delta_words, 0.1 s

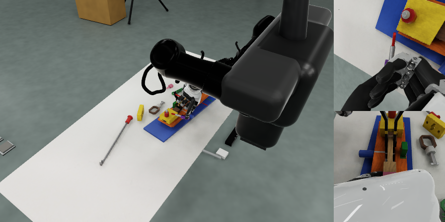R 101 789 1009, -47 64 -61, -80 -2 59, 21, tips -36 126 220, -31 162 204, -40 120 158, -60 125 150, -80 130 142. L 82 748 833, -14 90 -41, 25 43 87, 19, tips 36 127 221, 32 163 207, 41 123 159, 61 128 151, 82 134 144. Camera 841, 0 65 76, 100 0 0

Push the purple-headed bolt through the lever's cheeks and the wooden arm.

R right 0 close 21t500499500i500500500l500500500 L right 10 down 3 away 5 tipaway 1 cw 2 close 19t500499500
